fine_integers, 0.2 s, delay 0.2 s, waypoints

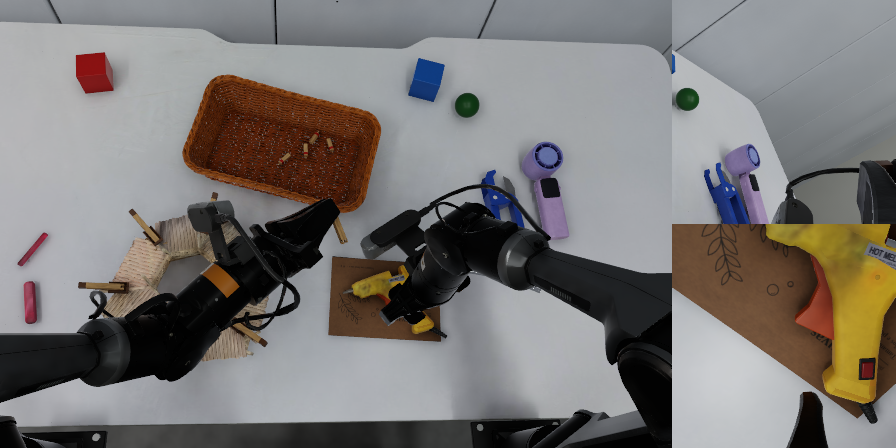R 210 -176 85, -3 -1 -100, 57 -82 -1, 54. L 264 -29 270, 69 -72 -7, -35 -42 84, 6. Camera 3 7 862, 38 -8 -92, -2 -100 7
21045,-17635,8527,-29984,-9289,513,5369,26414,-2936,26975,17302,1691,10126,606

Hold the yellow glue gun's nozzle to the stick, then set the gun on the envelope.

19736,-18618,4601,-30025,-9193,-9,5324,26438,-2935,26992,17320,1705,10113,0
